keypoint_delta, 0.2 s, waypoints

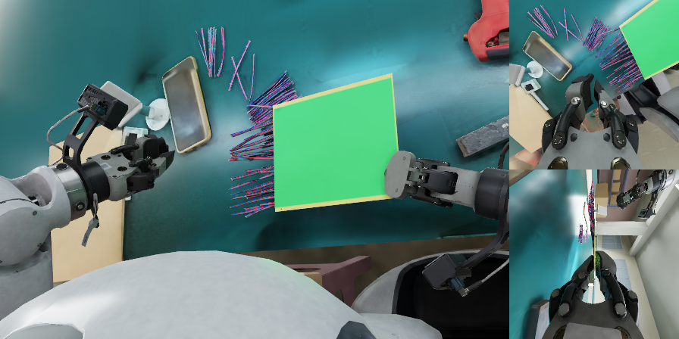R -205 622 95, -96 7 27, -7 -100 2, 2. L -516 535 137, 23 88 41, 88 0 -48, 0. Camera 723, -55 82 16, 83 56 0

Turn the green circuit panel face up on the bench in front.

R500488500499494500500503500 L434475508494498510493497508
